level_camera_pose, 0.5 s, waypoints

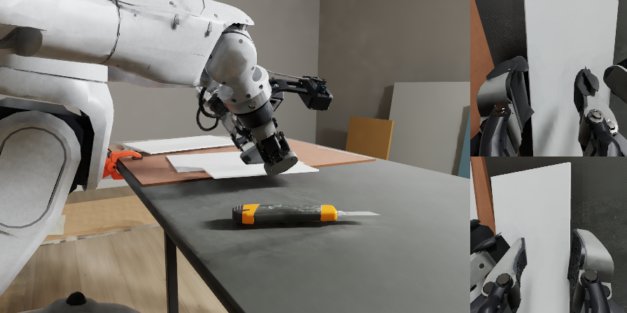R 80 138 704, 40 76 51, 22 46 -86, 39. L 57 142 778, 58 77 -26, 22 -46 -86, 39. Camera 189, 0 18 98, 100 1 0
R520534426540576551522546414039 L514536444558577474522454414039

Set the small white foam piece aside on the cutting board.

R519535423540575552520548415036 L516535437558576470518453414036
